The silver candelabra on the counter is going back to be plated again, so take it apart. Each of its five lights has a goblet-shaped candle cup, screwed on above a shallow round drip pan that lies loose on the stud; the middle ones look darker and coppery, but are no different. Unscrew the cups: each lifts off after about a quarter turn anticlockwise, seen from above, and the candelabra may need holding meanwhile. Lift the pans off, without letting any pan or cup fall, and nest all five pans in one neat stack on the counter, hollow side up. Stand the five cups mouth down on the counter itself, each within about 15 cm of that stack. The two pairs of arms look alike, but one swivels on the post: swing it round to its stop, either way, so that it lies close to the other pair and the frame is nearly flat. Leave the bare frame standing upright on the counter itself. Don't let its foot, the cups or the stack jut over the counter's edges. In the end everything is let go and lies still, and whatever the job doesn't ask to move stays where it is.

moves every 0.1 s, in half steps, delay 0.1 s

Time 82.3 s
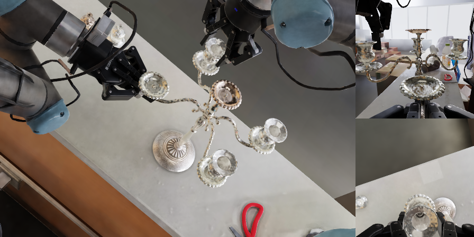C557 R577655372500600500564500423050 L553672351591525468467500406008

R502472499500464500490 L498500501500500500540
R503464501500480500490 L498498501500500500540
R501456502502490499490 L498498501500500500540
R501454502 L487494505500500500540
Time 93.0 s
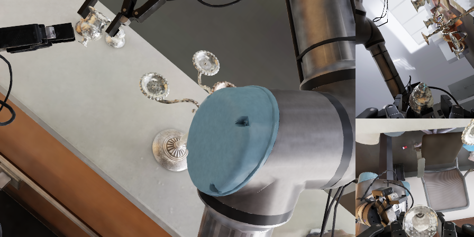C557 R514633355459553426582485444050 L509636352593473524510583554063

L534496505500500500492
L534496507500500500492
L534494507
L532494507
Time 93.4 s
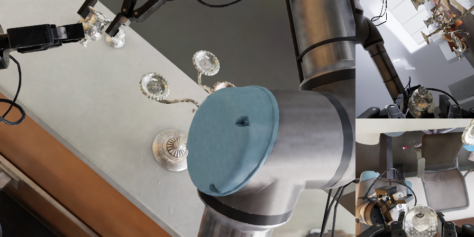C557 R514633355459553426582485444050 L513635353593473524510583554057

L530494506
L527494505
L520496503
L514496503500502500460
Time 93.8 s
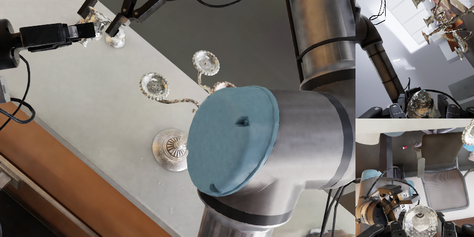C557 R514633355459553426582485444050 L516635354593473524510583554054

L509498501500502500460
L506500500500502500460
hold
L502500499498500501460
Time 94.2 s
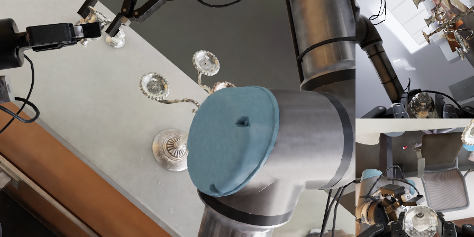C557 R514633355459553426582485444050 L517634354593473524511583554034

L500498500500500500466
L500500500500500500466
L500500500500500500466
hold
